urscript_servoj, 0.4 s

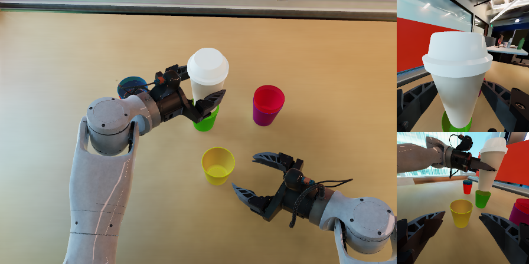R joints -103 -79 93 -109 -2 14 57, 397 -51 105, 52 80 -29, 84 -55 -1, 78. L joints 68 -82 -86 -82 2 20 -51, 583 37 186, 62 -75 -21, -77 -63 0, 72. Camera 102 48 813, 49 2 -87, 3 -100 0
servoj([-1.7969, -1.3833, 1.6159, -1.9075, -0.0386, 0.2376, 0.9884]) # right
rq_move(3) # right
servoj([1.1910, -1.4385, -1.5022, -1.4373, 0.0335, 0.3550, -0.8912]) # left
rq_move(23) # left

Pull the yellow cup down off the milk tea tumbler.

servoj([-1.8022, -1.3817, 1.6182, -1.9357, -0.0448, 0.2716, 0.9850]) # right
rq_move(0) # right
servoj([1.1630, -1.4357, -1.5040, -1.3977, 0.0337, 0.3440, -0.8939]) # left
rq_move(154) # left
